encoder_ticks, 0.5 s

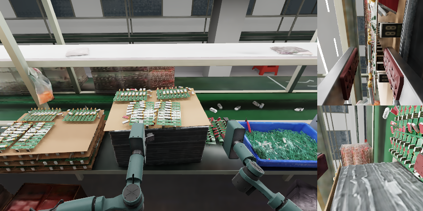R joints 126 -85 52 75 -39 -41 -27, 729 -324 190, 98 -3 -22, -22 1 -98, 85. L joints 38 96 -8 -76 45 79 0, 643 81 282, 100 0 0, 0 0 -100, 24. Base. Camera 157 1 715, 83 1 -56, 0 -100 -1
3485,1084,2642,2904,1602,1579,1744,85,2481,3138,1955,1180,2563,2947,2051,24,0,0,2048

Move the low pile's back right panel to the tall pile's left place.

3485,1084,2642,2904,1602,1579,1744,86,2497,3134,1956,1121,2573,2984,2090,22,0,0,2048
